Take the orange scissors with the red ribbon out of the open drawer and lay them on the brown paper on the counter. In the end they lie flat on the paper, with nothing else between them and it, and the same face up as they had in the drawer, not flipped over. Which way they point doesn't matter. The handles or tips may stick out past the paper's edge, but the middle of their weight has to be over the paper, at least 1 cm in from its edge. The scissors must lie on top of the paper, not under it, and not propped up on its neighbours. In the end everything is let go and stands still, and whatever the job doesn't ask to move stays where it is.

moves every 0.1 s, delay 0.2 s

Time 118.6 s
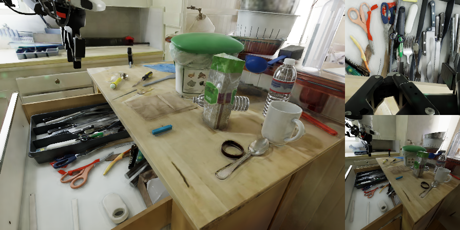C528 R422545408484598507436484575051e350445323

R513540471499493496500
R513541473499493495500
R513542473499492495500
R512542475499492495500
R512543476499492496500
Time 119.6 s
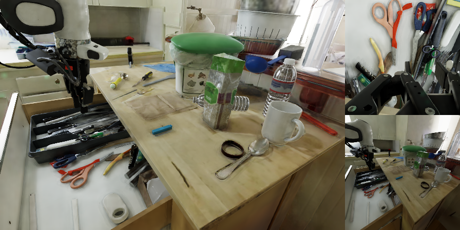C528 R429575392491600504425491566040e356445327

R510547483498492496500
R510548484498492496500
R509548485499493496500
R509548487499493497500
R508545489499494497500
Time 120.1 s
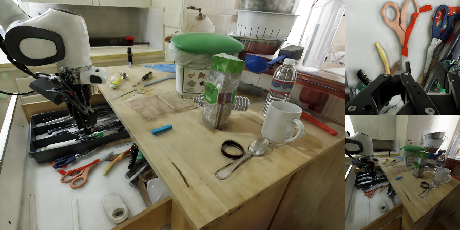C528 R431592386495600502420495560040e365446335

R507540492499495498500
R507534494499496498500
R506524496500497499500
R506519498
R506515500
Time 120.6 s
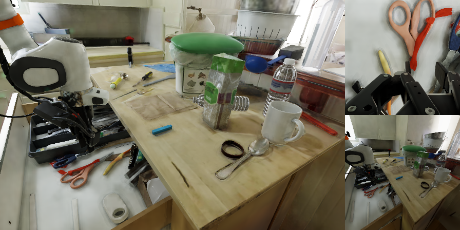C528 R431609383499600499416499555040e376451345

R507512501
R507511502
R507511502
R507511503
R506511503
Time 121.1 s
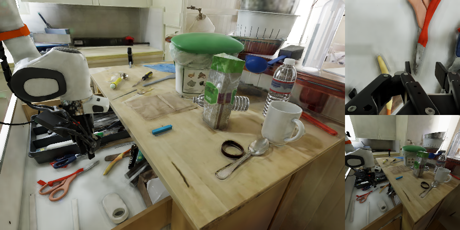C528 R431614382499600499416500554040e380453349

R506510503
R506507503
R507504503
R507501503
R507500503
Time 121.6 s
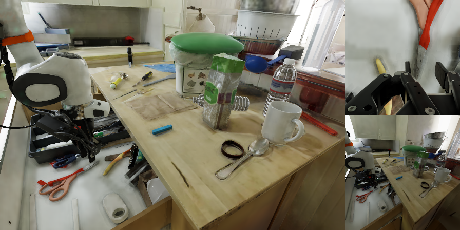C528 R431618382499600499416500554040e383455351

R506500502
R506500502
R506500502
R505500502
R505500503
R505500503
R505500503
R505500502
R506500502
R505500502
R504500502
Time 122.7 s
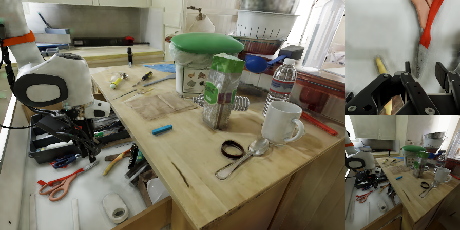C528 R432618382499600499416500554040e384456352

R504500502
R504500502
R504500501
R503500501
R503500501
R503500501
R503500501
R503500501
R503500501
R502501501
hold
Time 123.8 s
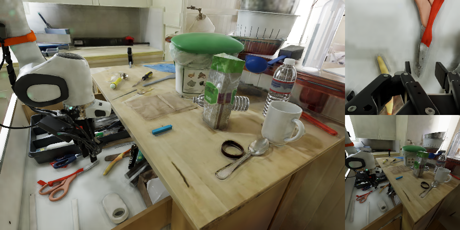C528 R433617382499600500415500553040e384456352

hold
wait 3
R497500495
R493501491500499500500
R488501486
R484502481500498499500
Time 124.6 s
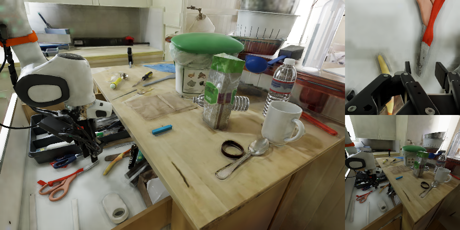C528 R433618382499600500415499553040e385456352

R481502479
R480501478
R479501478
R480501479500498500500
R484499484
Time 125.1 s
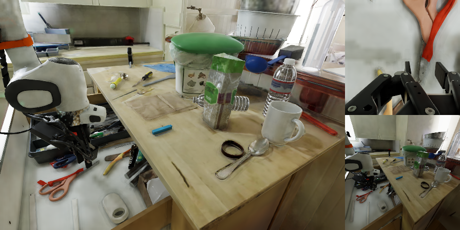C528 R429620377499600500414500552040e385456351

R487501487
R490503490
R490505491
R492505493
R493506494
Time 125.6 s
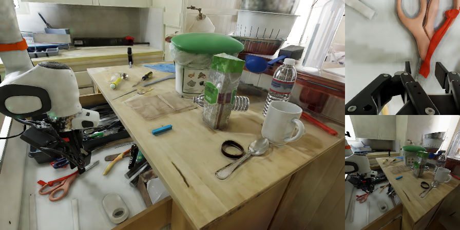C528 R425622372499600499414499551040e386456350

R495507496
R495508496
R496507497
R496507497
R497506498
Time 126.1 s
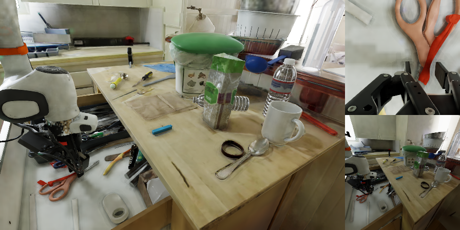C528 R424624371499600500414499550040e388458351

R498504498
R499502499
hold
hold
hold
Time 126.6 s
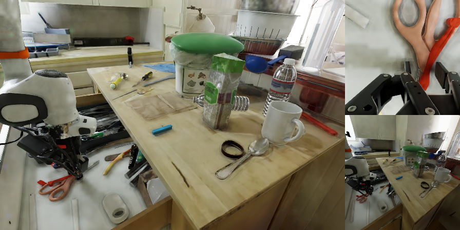C528 R423626370499600499414499550040e391459352

R500500500500500499460
R500500499500500499460
R499500499500500500463
R499500499500500500473
R499500499500500500482
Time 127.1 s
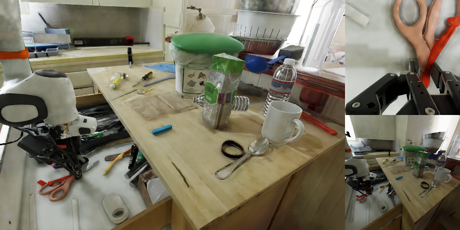C528 R424626371500600500414500550022e391459352

R499500499500500500483
R499500499500500500484
R499500499500500500484
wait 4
R499494499
R499489499
R499474499
R499460499
R498444499
R495432499
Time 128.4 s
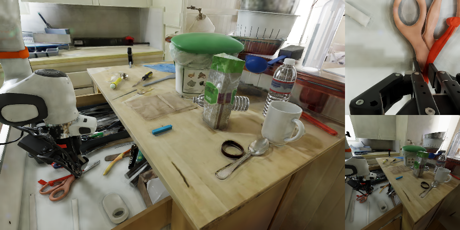C528 R424625371500600500414500551017e389458350

R492426500
R489424500
R487443499
R487462498
R487480497
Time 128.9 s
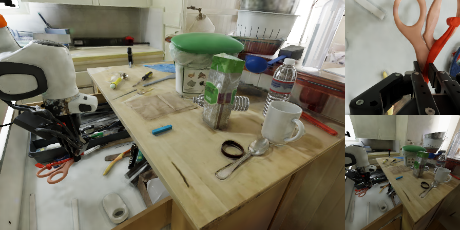C528 R427606371499600499413500549016e372448339

R488491497
R491495497
R493495498
R494494499
R494494499
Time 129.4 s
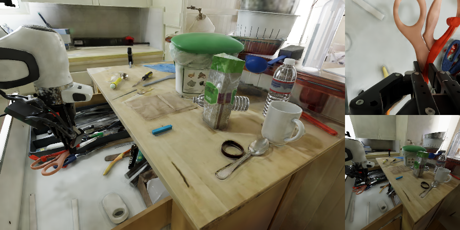C528 R425600371500600501413499549016e364446331

R494494499
R494494499
R494494499
R495494499
R496495499
R498496499
R499498499
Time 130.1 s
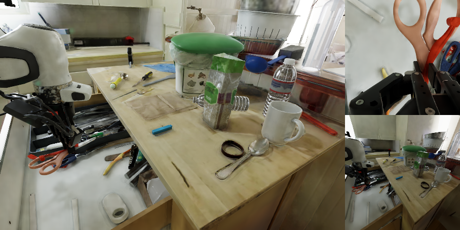C528 R424600370500600500413500550016e363446331

hold
hold
hold
R499487500
R500475500
R504453503500502500490
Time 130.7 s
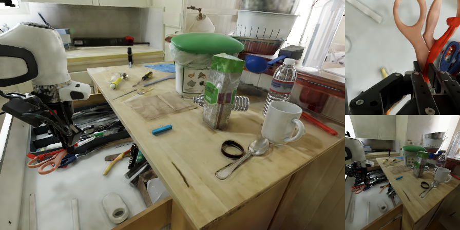C528 R423599370499600500414500550016e361445329

R509436506501503499490
R518426511501506498490
R524423515501509498490
R534430521501511498490
R542439526500512499490
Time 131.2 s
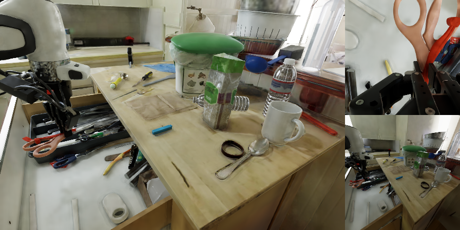C528 R425582372498600500416499554016e350445319

R546456530499511500490
R546472532499510501490
R546484535499509503490
R546495537499509503490
R548500539499509504490
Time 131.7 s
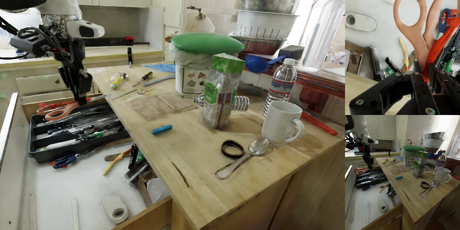C528 R437561377503600501423501564016e345446315

R549503540499508504490
R550506541499508504490
R550508542499508503490
R550509542500508503490
R537510535500506504490
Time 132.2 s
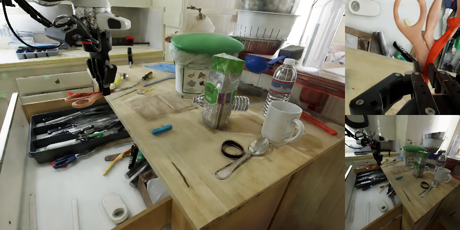C528 R454557387503600500431502572016e358445327

R537510535500506504490
R538510536500507504490
R543510540501507503490
R534511534501505503490
R536515535501504503490
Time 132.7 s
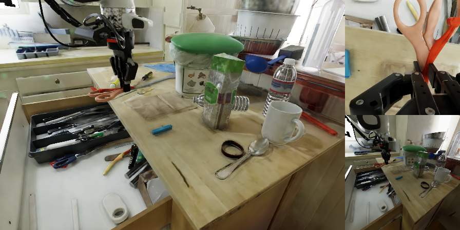C528 R467557395502600499438502578016e370447337

R538518536501504503490
R543519539501504504490
R543529539501503504490
R540537536502501504490
R534542531502501504490
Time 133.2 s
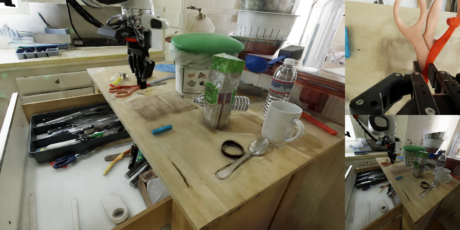C528 R477557402503600498442503581016e378451344

R529541527502500504490
R522532523502500503490
R516529521503499502490
R511527518503499502490
R508527517504499502490
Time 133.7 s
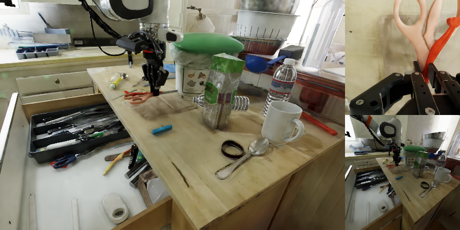C528 R487565408501600497444503583016e388459353

R508527516504499502490
R508527516504499502490
R507527516504499502490
R507527516504499502490
R507524515504499502490
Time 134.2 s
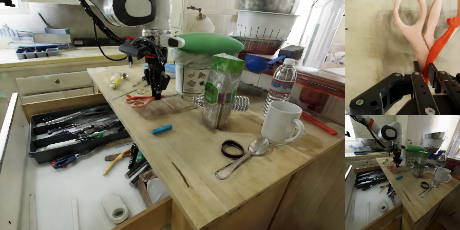C528 R489570408501600496444504583016e391461355

R507522515504499502490
R506521515505499502490
R506519515505499502490
R506518515505499502490
R506517514504499502490
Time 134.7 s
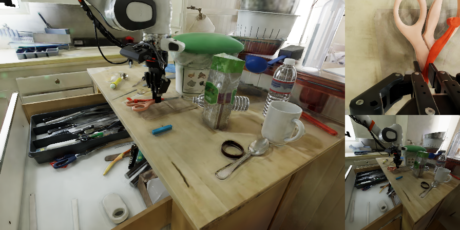C528 R489572409501600496444504583016e392462356

R506517514504499501490
R505517514504499501490
R505517514504499502490
R505517514504499502490
R505518514504499502490
R505517514504499502490
R505517514504499502490
R505517514504499502490
R505517514504499502490
R505517514504499502490
R505516512503498501490
R505512508502498501490
R503506504
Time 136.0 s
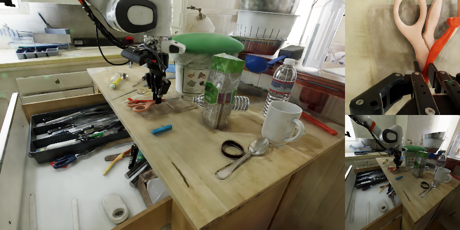C528 R489574411500600498444501583016e393463356

R502502502
R500502501
R500502501
R500502501
R500502501
R499502501
R499502501
R499502501
R499502501
R499502501500499500524
R499502500500499500524
